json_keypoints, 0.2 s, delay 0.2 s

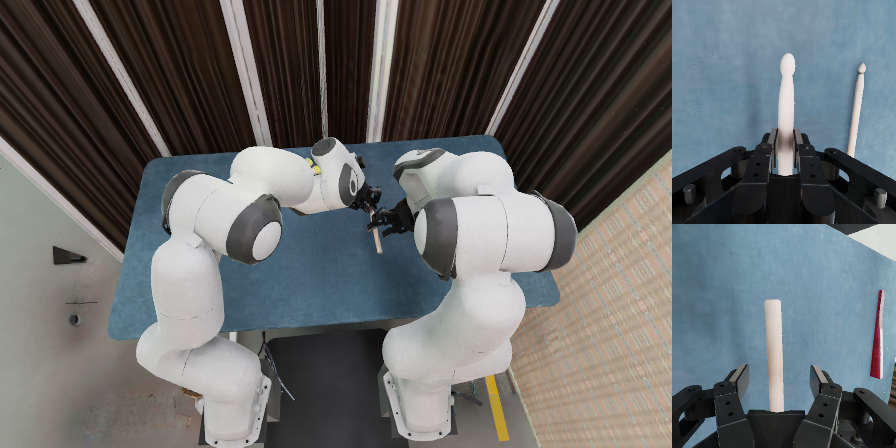R 411 -173 130, -3 62 -78, -2 78 63, 58. L 500 -153 127, 2 -42 -90, 5 -90 43, 14. Camera -169 -24 1135, 52 -1 -86, -4 -100 -1
{"right": {"points": [415.2, -248.0, 224.1, 412.0, -203.4, 106.1, 410.7, -142.5, 154.9]}, "left": {"points": [496.9, -101.8, 235.4, 500.3, -168.3, 134.1, 498.7, -137.3, 119.5]}}

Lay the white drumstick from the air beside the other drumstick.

{"right": {"points": [420.5, -246.4, 217.2, 417.9, -201.3, 99.3, 415.1, -140.6, 148.6]}, "left": {"points": [494.1, -99.7, 237.5, 497.1, -159.5, 133.0, 496.1, -141.3, 124.5]}}
